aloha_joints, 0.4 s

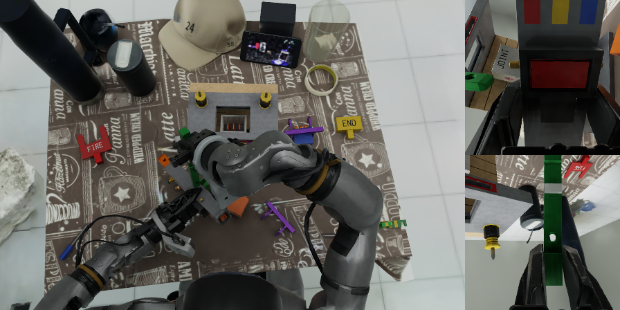R joints -115 -34 53 17 -16 -53 70, 287 89 310, 48 52 -71, -59 79 18, 14. L joints 8 77 -27 -27 27 -22 22, 225 85 120, 62 -78 -1, -24 -17 -96, 44. Camera 103 1 873, 27 2 -96, 1 -100 -2
[0.146, 1.352, -0.466, -0.466, 0.464, -0.383, 0.389, 0.54, -2.014, -0.600, 0.931, 0.302, -0.282, -0.930, 1.217, 0.17]

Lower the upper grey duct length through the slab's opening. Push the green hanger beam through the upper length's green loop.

[0.146, 1.352, -0.466, -0.466, 0.464, -0.383, 0.389, 0.00, -1.984, -0.537, 0.917, 0.307, -0.521, -1.081, 1.068, 0.00]
